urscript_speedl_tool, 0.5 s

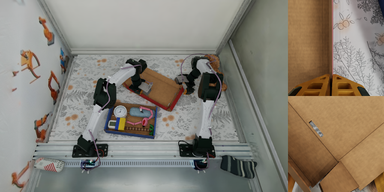R 269 928 603, -43 88 -18, -31 4 95, 91. L -25 908 549, 18 97 -19, -53 -7 -84, 2. Camera 946, 0 87 50, 100 0 0

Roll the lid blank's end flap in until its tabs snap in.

speedl(in_tool([0.020, -0.018, 0.002, 0.00, 0.04, 0.01]), a=5) # right
rq_move(3) # right
speedl(in_tool([0.002, -0.015, -0.004, 0.06, 0.02, 0.02]), a=5) # left
rq_move(255) # left
